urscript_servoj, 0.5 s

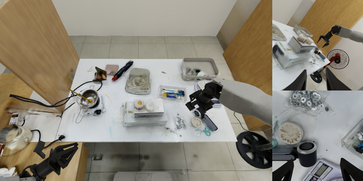R joints -44 -59 74 96 23 -10 66, 509 -303 135, 4 1 -100, 88 47 4, 72. L joints -42 87 -29 -110 103 -42 55, 262 315 250, 60 -80 7, -64 -42 64, 29. Torso joints -158. Base. Head 0 58. Camera 160 59 856, 53 0 -85, -1 -100 0
servoj([-0.7756, -1.0330, 1.2997, 1.6747, 0.3951, -0.1784, 1.1509]) # right
rq_move(51) # right
servoj([-0.7310, 1.5206, -0.5017, -1.9160, 1.7901, -0.7301, 0.9675]) # left
rq_move(173) # left
set_torso([-0.158])
set_base([0.000, 0.000, 0.0000])
set_head([0.0000, 1.0098])

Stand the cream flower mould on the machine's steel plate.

servoj([-0.7337, -1.1095, 1.3187, 1.7713, 0.4895, -0.1395, 1.1374]) # right
rq_move(11) # right
rq_move(171) # left
